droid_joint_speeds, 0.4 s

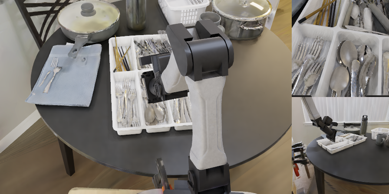R joints 18 115 44 30 -3 -1, 402 137 47, 71 29 -64, 36 -93 -2, 17. Camera -354 125 819, 70 3 -71, 5 -100 0

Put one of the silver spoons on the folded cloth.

[0.00, 0.00, -0.01, 0.01, 0.00, 0.00, 0.77]
